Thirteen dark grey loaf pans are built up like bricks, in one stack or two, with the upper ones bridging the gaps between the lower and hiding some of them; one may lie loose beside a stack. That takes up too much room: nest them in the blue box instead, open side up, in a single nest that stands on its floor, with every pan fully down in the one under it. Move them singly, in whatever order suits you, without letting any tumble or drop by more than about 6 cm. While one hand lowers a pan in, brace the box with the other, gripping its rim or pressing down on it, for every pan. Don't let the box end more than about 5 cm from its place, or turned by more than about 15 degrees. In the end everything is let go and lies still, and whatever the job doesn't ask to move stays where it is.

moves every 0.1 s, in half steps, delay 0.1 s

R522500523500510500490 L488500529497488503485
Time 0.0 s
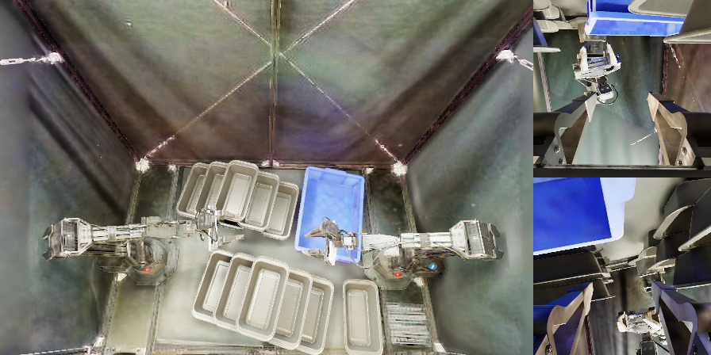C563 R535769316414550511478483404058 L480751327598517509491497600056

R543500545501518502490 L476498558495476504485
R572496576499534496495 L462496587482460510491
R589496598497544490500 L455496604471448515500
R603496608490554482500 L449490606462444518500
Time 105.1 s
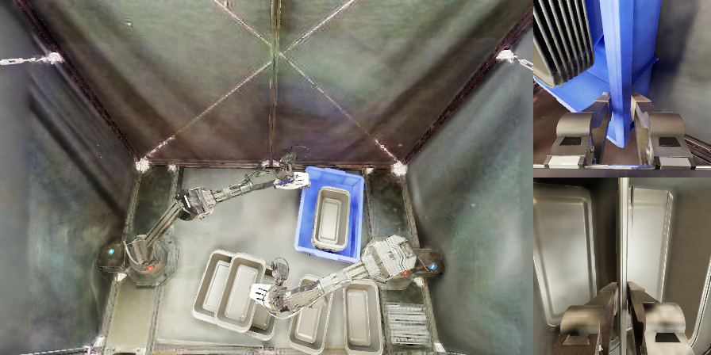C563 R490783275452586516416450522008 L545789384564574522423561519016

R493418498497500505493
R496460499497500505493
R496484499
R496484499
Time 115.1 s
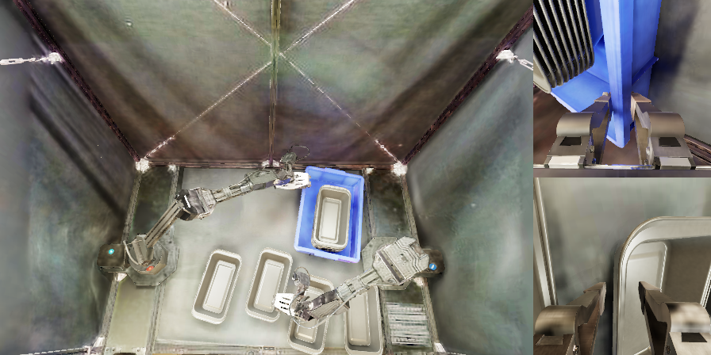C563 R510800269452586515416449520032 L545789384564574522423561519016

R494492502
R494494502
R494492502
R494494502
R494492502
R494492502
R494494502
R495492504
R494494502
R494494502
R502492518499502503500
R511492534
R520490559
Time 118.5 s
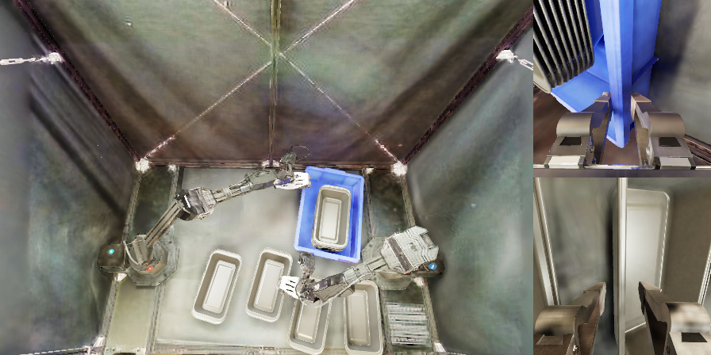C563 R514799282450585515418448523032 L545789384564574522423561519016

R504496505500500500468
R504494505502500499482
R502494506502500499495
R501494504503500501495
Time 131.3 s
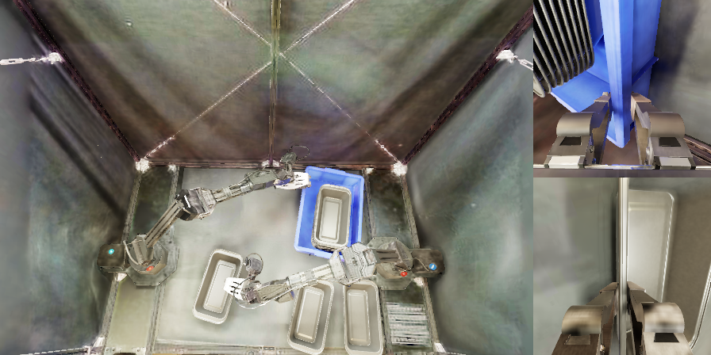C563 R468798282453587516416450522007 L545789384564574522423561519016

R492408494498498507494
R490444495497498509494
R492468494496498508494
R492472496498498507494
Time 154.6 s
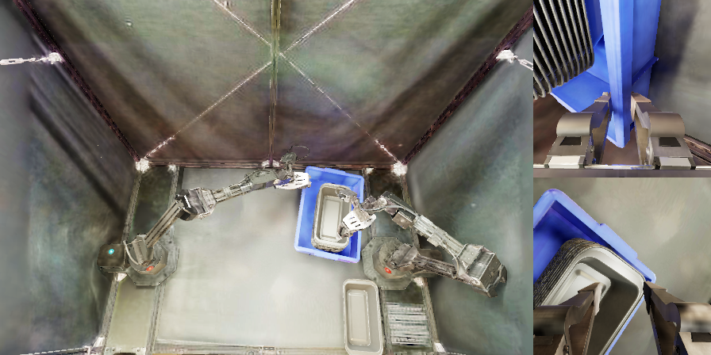C563 R566759317461587469429450450041 L545789384564574521423561519016

R479500433496422501500
R482504435498422501500
R483506434499422503500
R486506435499422503500
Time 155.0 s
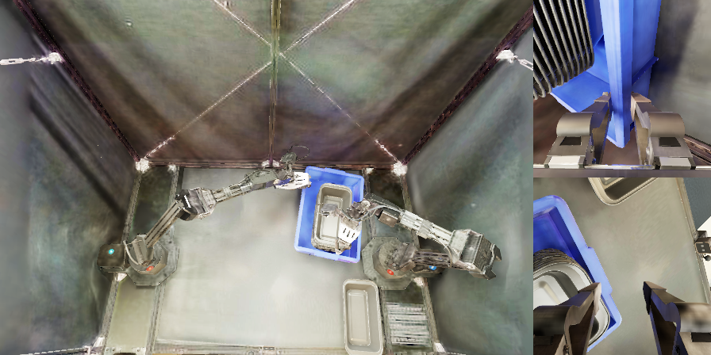C563 R563761306479586453461448424041 L545789384564574521423561519016

R488506437499424503500
R490508436499424503500
R492510435499422503500
R495512437498422501500
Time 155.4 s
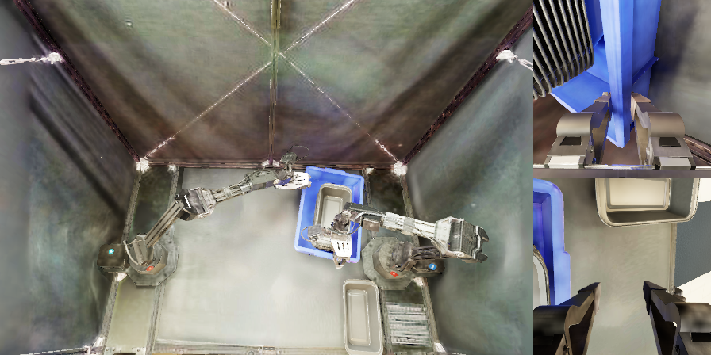C563 R561764295503585447500447415041 L545789384564574521423561519016

R495514439500422500500
R498516440501422502500
R500516439499422503500
R500518441499422503500
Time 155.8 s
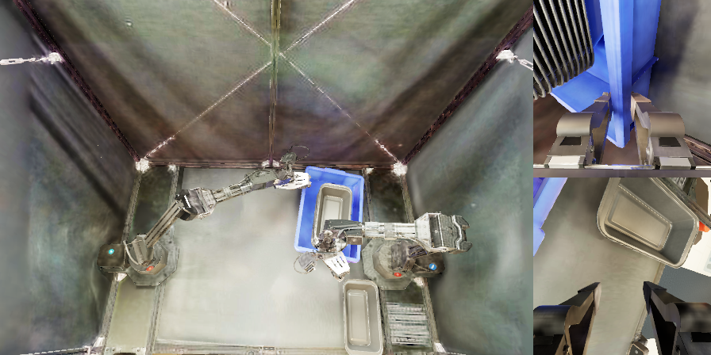C563 R560769284527584454539446425041 L545789384564574521423561519016

R501518443499422503500
R504520444500422500500
R504520446500422500500
R507526441499422503500
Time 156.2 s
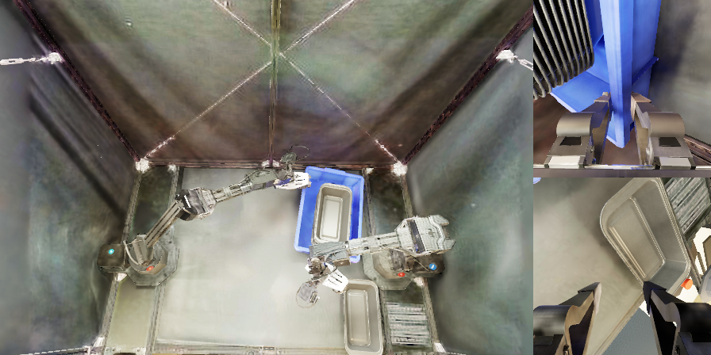C563 R561774275546584470569445453041 L545789384564574521423561519016

R510532438499422503500
R522548428499430503500
R532566421501436502500
R539574437499460503500
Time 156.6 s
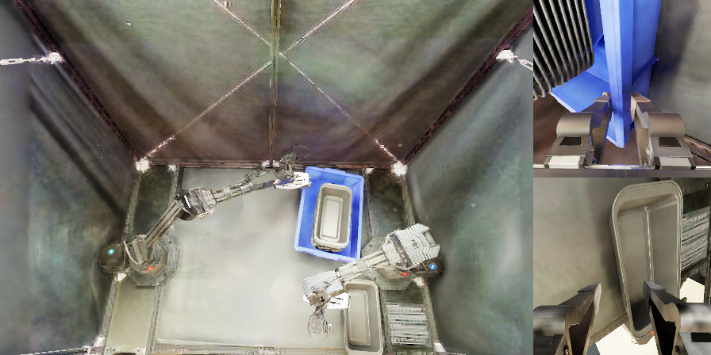C563 R564783265554583489582445483041 L545789384564574521423561519016

R548576458499480503500
R547564483
R544552493
R529526497
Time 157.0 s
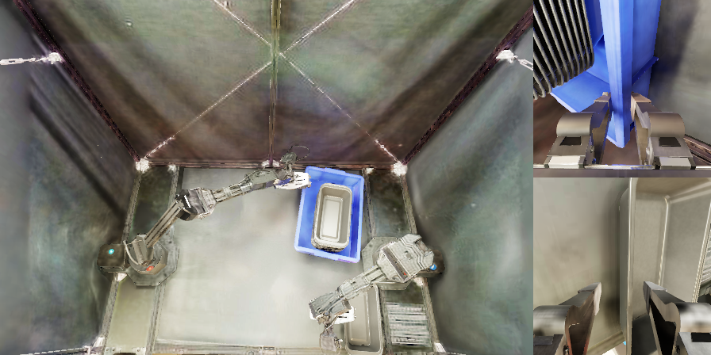C563 R571797258554584496584446493041 L545789384564574521423561519016

R518506497
R512496498
R510492499
R510492499
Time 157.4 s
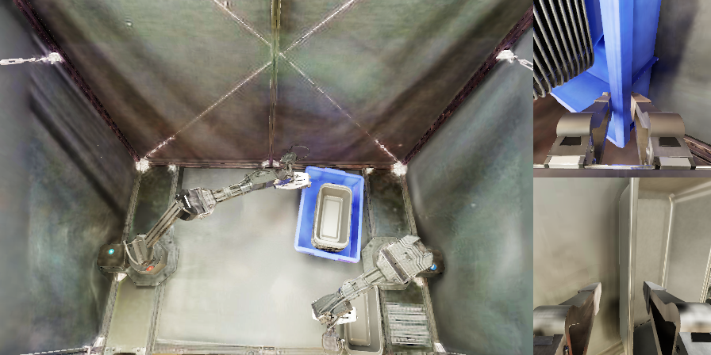C563 R572799258554584496584446493041 L545789384564574521423561519016

R510492499
R510492497
R508492498
R508492498
R510492497
R510492499
R508492498
R506492498
R506492498
R505492496
R506492498
R506492498
R506492498
R506492498500500500460
R504492499500500500460
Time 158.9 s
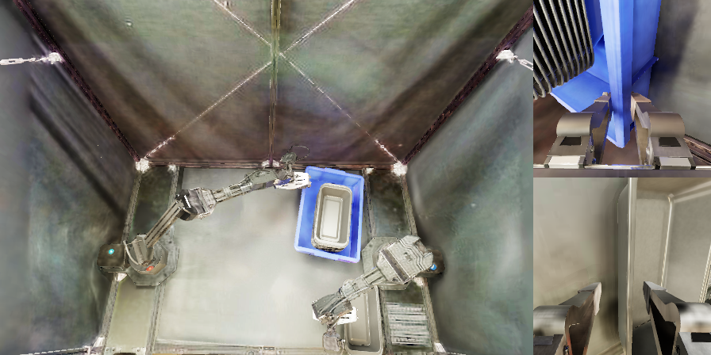C563 R572799258554584496584446493027 L545789384564574521423561519016

R506492498500500500473
R504492499501500502493
R504492499501500502494
R506492498500500500494
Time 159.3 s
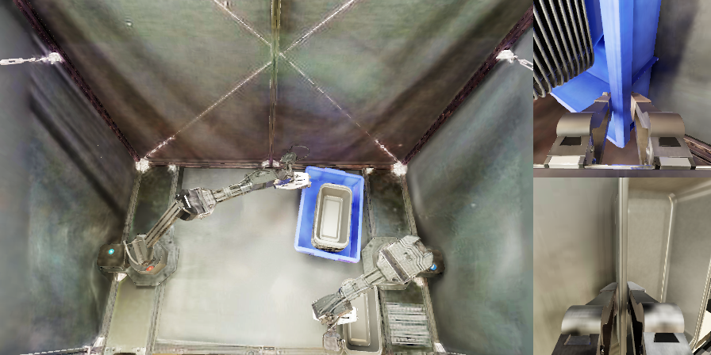C563 R573799258555584496583445493007 L545789384564574521423561519016

R504492499
R506476498
R504458499
R501424497
R499398496
R496430495
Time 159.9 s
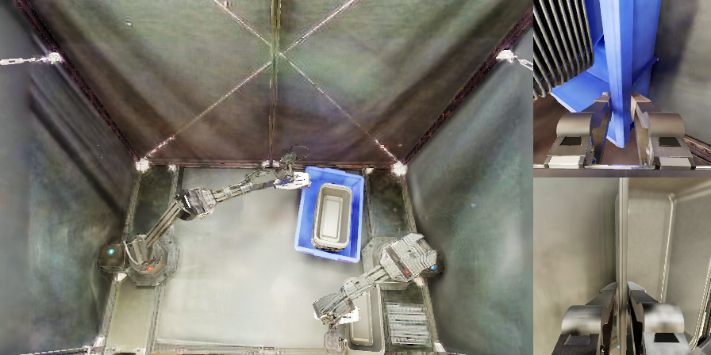C563 R573790258556583497583444493007 L545789384564574521423561519016

R497472497
R497494497
R496492495
R499492498
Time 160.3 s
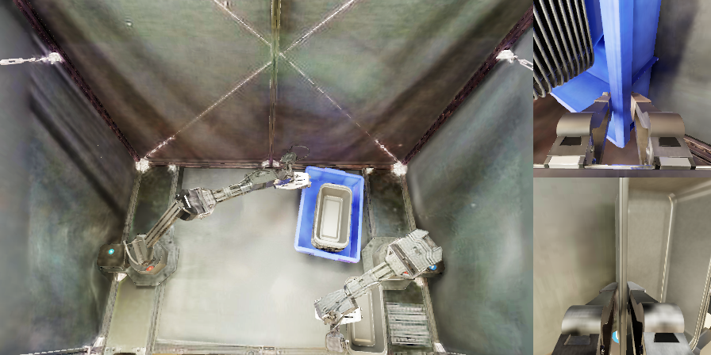C563 R573788258555583496583445493007 L545789384564574521423561519016

R501492497
R501492497
R501490497
R501490497
R501490497
R501490497
R499490496
R501492497
R499492496
R499492498
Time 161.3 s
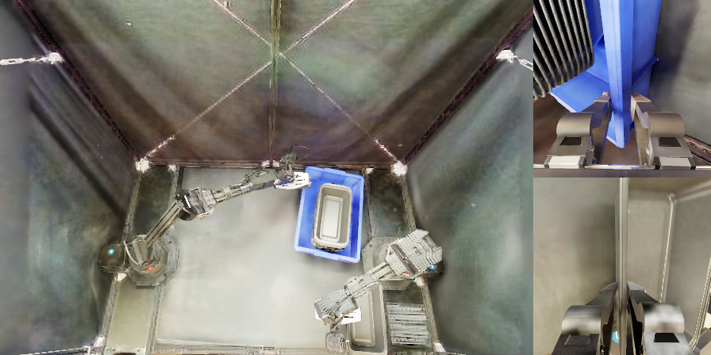C563 R573788258555583496583445493007 L545789384564574521423561519016

R487466512499504503494
R477442526499506503494
R467422550499530504494
R465416568499552504494
R472428570499568503494
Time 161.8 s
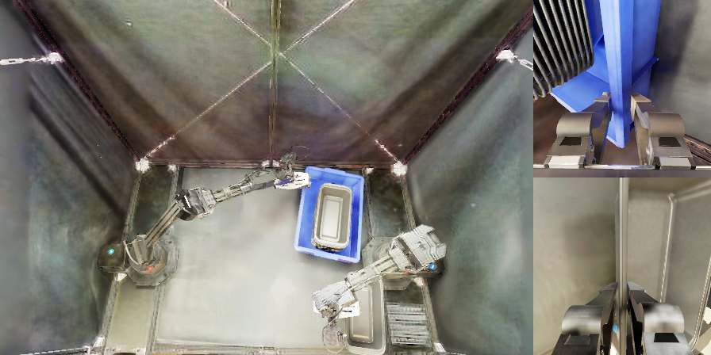C563 R569778265554584489582445481007 L545789384564574521423561519016

R480440565499574503494
R493454557501576502494
R498462555500576500494
R500468554498576501494
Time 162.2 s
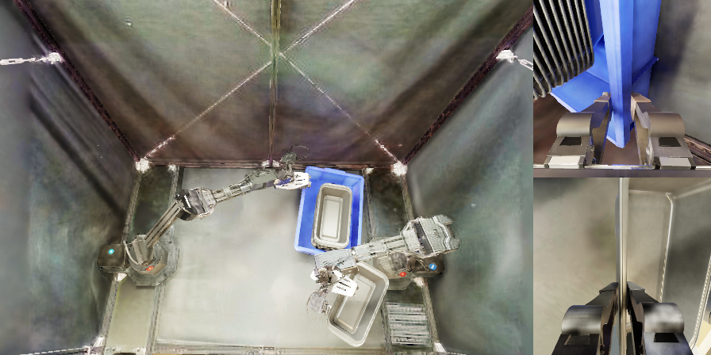C563 R566769276542585468565447446007 L545789384564574521423561519016

R502470554498576501494
R502472554498576501494
R502472554498576501494
R503472556500576500494
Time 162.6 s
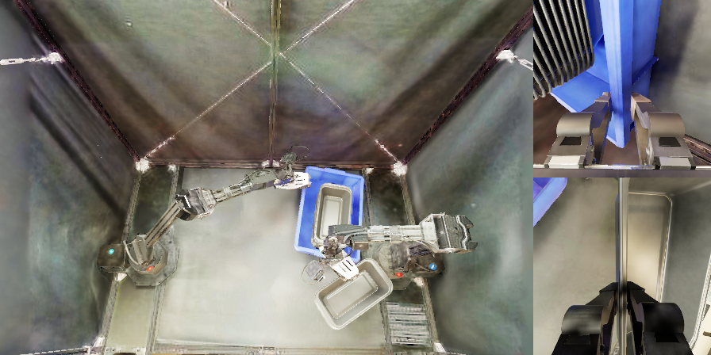C563 R566763286523585453534448422007 L545789384564574521423561519016

R503472556500576500494
R505474555497576499494
R505474555497578499494
R503472556498578501494
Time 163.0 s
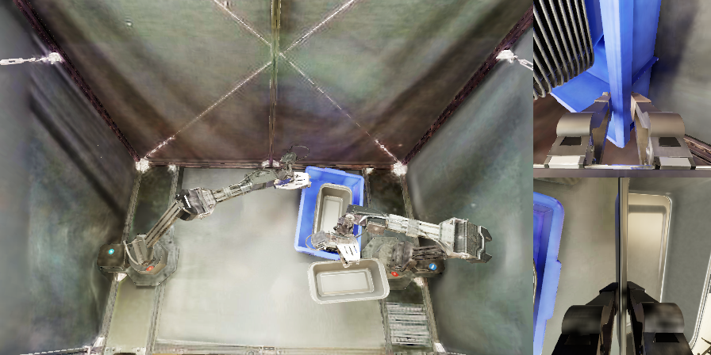C563 R567758297499585448495448415007 L545789384564574521423561519016

R503472558500576500494
R504472560500576500494
R503470558500576500494
R502470560498576501494
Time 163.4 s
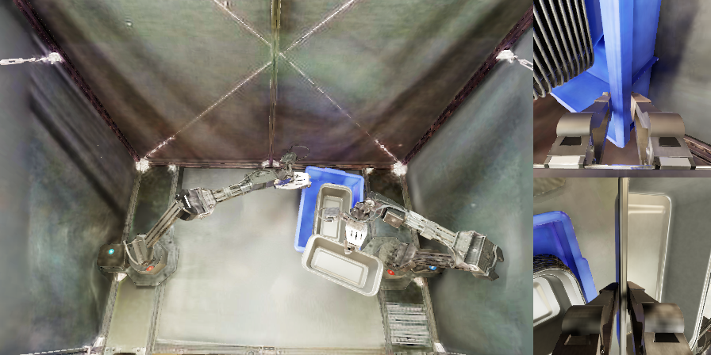C563 R568753306479586454460449423007 L545789384564574521423561519016

R503472562498576501494
R503472564497576499494
R503472564500576500494
R504474568502574499494
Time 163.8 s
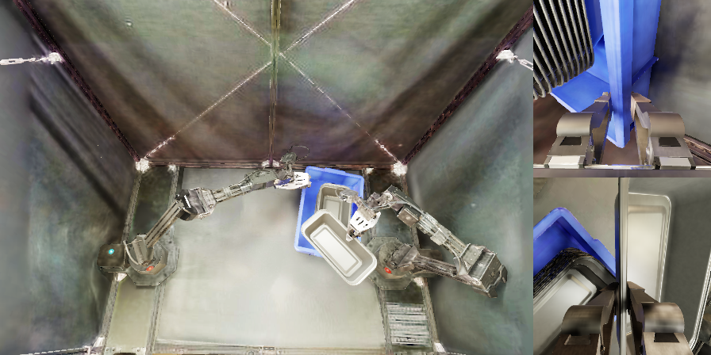C563 R570748317460586470426450455007 L545789384564574521423561519016

R504478574504574501494
R509492581504576501494
R515504588504576501494
R521542588502570499494
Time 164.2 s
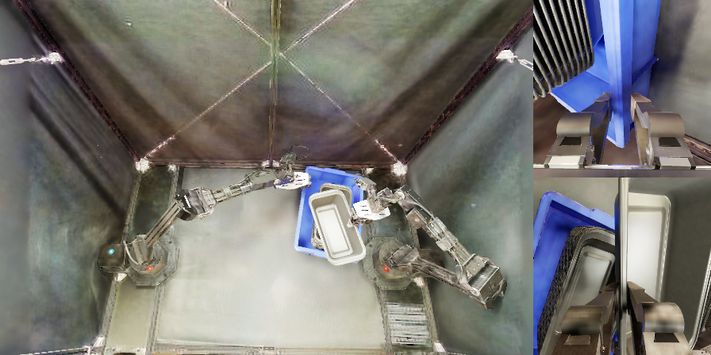C563 R572745329451587492414451491007 L545789384564574521423561519016

R529576587501566497494
R524600564501542497494
R519610542499522498494
R508594520500508500494
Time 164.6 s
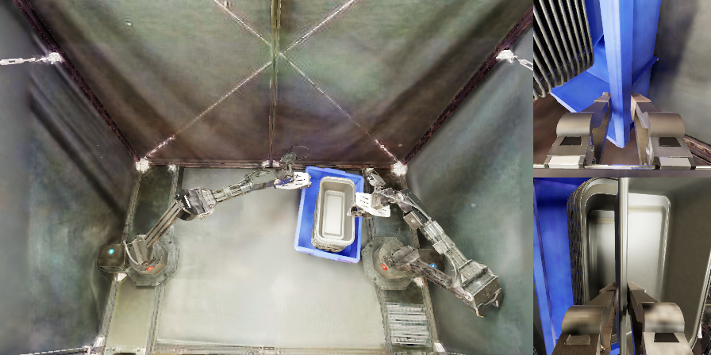C563 R576760340452587507414451515007 L545789384564574521423561519016

R504576511
R500546506
R500524506
R500510506
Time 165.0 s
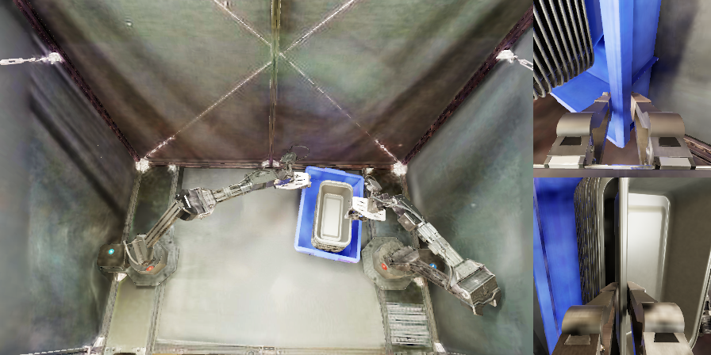C563 R576769341451587508414451516007 L545789384564574521423561519016

R501506504
R501506504
R501506504
R501506504
R501506504
R499506504
R499506504
R499506504
R501506504
R501506504
R499506504
R509490501497502499540
R521476500497500499540
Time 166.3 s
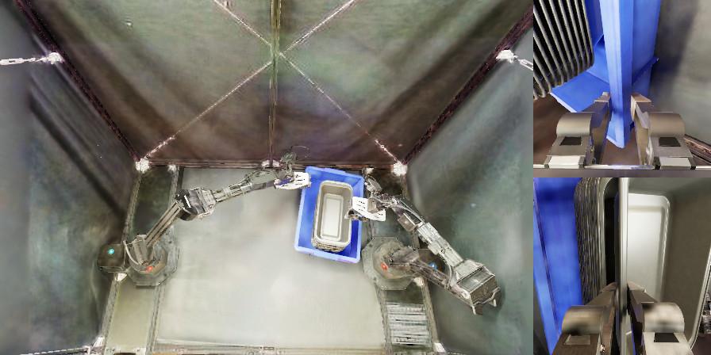C563 R577769341451587507414451516011 L545789384564574521423561519016

R530448501500502500540
R535426504502502499521
R526412504502502499508
R518404505
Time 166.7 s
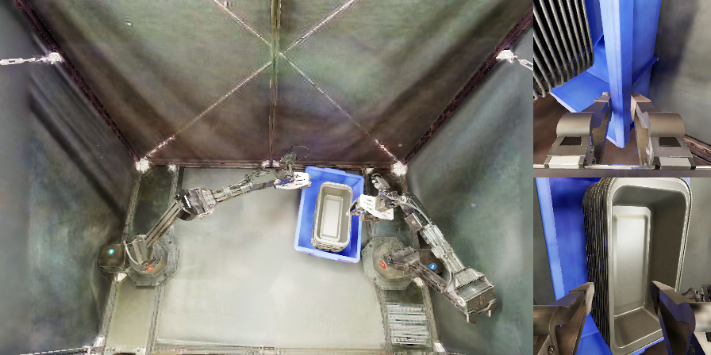C563 R582758339452587507414451517056 L545789384564574521423561519016

R509414508
R505424509
R502456508
R501480510
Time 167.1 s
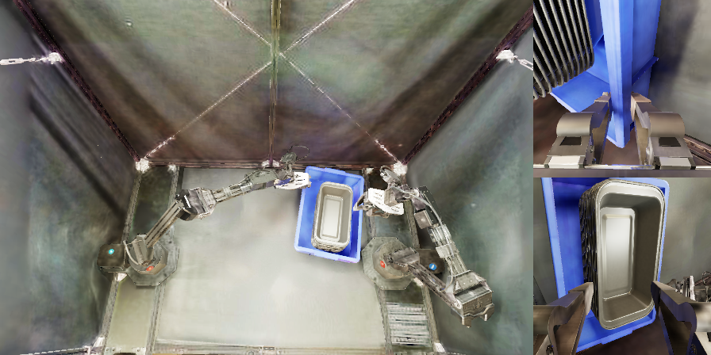C563 R583745339451587508414451515056 L545789384564574521423561519016

R500494513
R500498513
R500500513
R499500511
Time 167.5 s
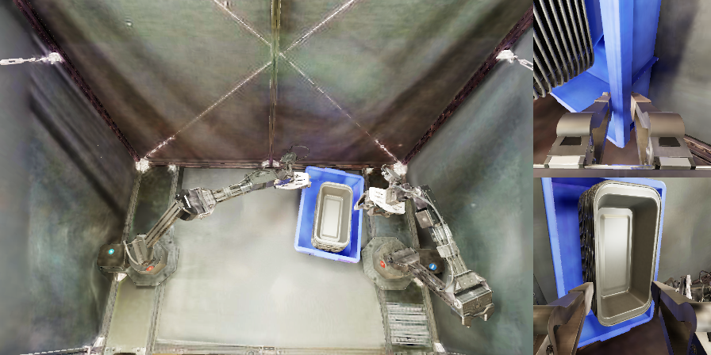C563 R583744339451587508414451516056 L545789384564574521423561519016

R499500511
R499500511
R500500513
R499500511
R500500513
R499500511
R499500511
R500498513
R499500511
R499500511 L500500500500500500540
R499500511 L500500500498500501540
R499502511 L503498495497500499535
R499500511 L514492477499504498515
R499500509 L522490457499506498500
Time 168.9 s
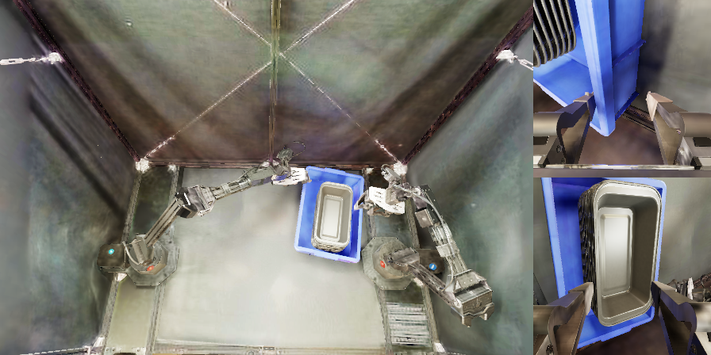C563 R583744339452587507414451516056 L542790391562575524421560515056

R500500508 L524488455499508498500
R500500508 L525488454501508497500
R500500508 L527488452501510497500
R500500508 L513474448499508496500
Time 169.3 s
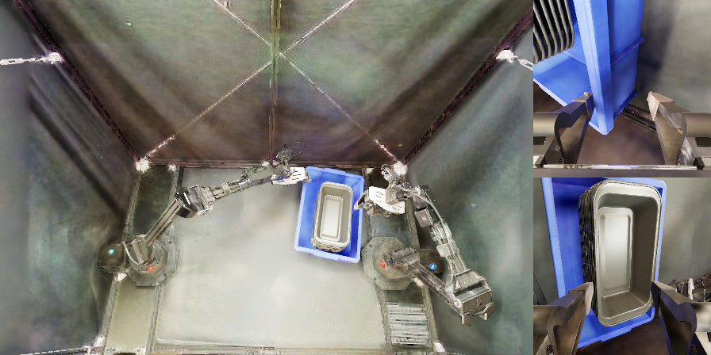C563 R583744339452587507414451516056 L542790391562575524421560515056

R499498509 L502460445499508496500
R500500508 L480440435499510498500
R499498509 L461424430501510497500
R500498508 L442418428501508497500
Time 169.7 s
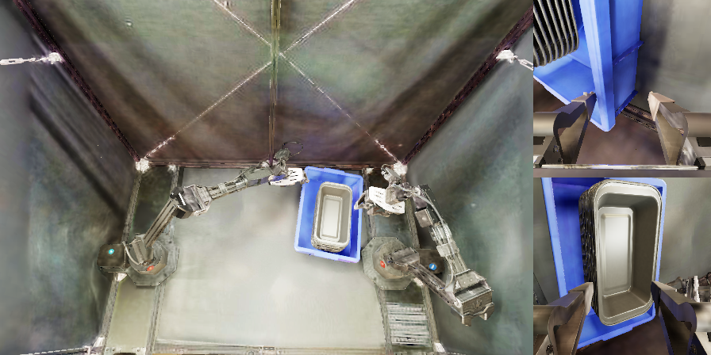C563 R583744339452587507414451516056 L536786387561575523421560515058

R500498508 L432420425501508496500
R499500509 L436436428501508496500
R499500509 L446448435501506496500
R500500508 L473470446499506498500
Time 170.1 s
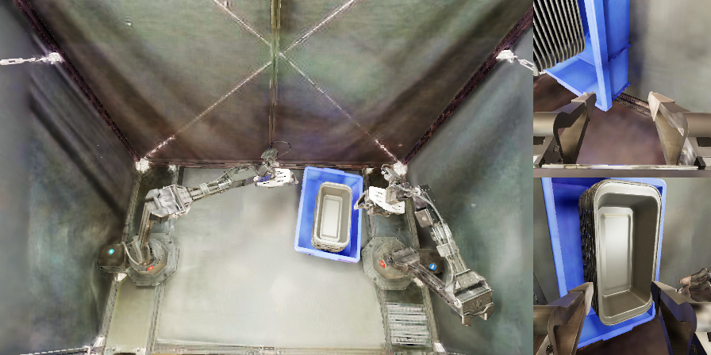C563 R583744339452587507414451516056 L523776381562575523422560516058

R500498508 L494482456499508498500
R500498508 L508488460499508498500
R500500508 L511488463499508498500
R500500508 L512486465501506497500
